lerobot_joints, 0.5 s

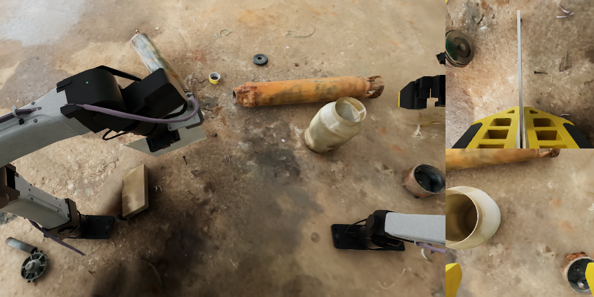R joints -13 78 98 -85 -6 -11, 275 -478 308, 45 0 -89, 0 -100 0, 94. L joints -63 96 101 -75 -15 9, 210 127 250, 39 -18 -90, -87 -39 -30, 1. Camera -83 -16 744, 45 3 -89, 4 -100 -1
{"right_j1.pos": -13.2, "right_j2.pos": 77.8, "right_j3.pos": 98.5, "right_j4.pos": -84.8, "right_j5.pos": -5.7, "right_j6.pos": -11.2, "right_grip.pos": 100, "left_j1.pos": -62.5, "left_j2.pos": 96.1, "left_j3.pos": 101.2, "left_j4.pos": -74.9, "left_j5.pos": -15.1, "left_j6.pos": 9.1, "left_grip.pos": 1}

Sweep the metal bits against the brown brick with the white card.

{"right_j1.pos": -13.2, "right_j2.pos": 77.8, "right_j3.pos": 98.5, "right_j4.pos": -84.8, "right_j5.pos": -5.7, "right_j6.pos": -11.2, "right_grip.pos": 100, "left_j1.pos": -62.5, "left_j2.pos": 93.9, "left_j3.pos": 98.9, "left_j4.pos": -73.8, "left_j5.pos": -15.3, "left_j6.pos": 8.3, "left_grip.pos": 0}
